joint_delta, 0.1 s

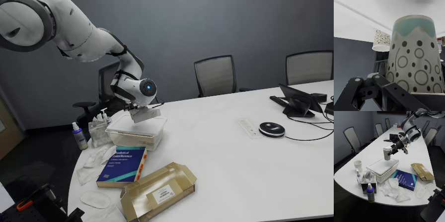R joints -18 43 19 -101 75 143 -131, 724 106 247, 42 71 -57, -86 51 1, 79. Camera 123 -544 644, 72 52 -46, 54 -84 -11

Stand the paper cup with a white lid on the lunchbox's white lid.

R519580501579499512493501
